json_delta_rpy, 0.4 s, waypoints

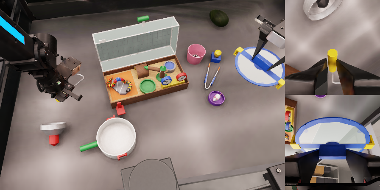R 288 -349 272, -23 50 -84, -91 -42 0, 46. L 416 213 112, 17 5 -98, 67 73 15, 15. Camera 32 38 713, 47 -11 -88, -24 -97 0

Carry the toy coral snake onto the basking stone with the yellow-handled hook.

{"right": {"position": {"x": 0.2, "y": -0.1, "z": 0.0}, "grip": 0.00}, "left": {"position": {"x": 3.8, "y": 47.2, "z": -35.5}, "rotation": {"roll": -10.6, "pitch": -7.6, "yaw": 24.9}, "grip": 0.00}}
